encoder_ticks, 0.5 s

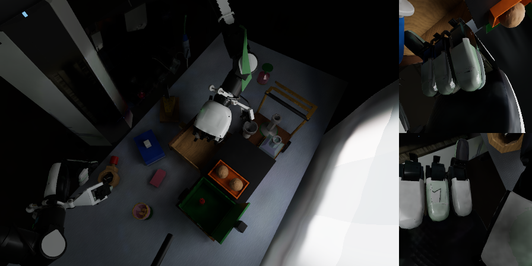R joints -55 -57 79 -111 96 -97, 251 -184 74, 10 37 -92, 97 -24 1, 75, tips 37 117 70, 38 18 77, 23 74 8, 39 72 -5, 53 72 -17. L joints 28 -69 87 93 -53 -13, 402 130 88, -57 -19 -80, 31 -95 0, 20, tips 31 -96 70, 31 -49 73, 19 -74 9, 32 -73 -5, 47 -73 -20. Camera 578 -108 717, -26 32 -91, 77 63 0
1426,1399,2946,786,3140,946,75,37,117,70,38,18,77,23,74,8,39,72,-5,53,72,-17,2362,1264,3035,3110,1444,1905,20,31,-96,70,31,-49,73,19,-74,9,32,-73,-5,47,-73,-20

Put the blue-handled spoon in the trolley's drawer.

1422,1383,2975,767,3165,931,80,37,117,70,38,18,77,23,74,8,39,72,-5,53,72,-17,2362,1264,3035,3110,1444,1905,0,31,-96,70,31,-50,73,19,-74,9,32,-73,-5,47,-73,-20
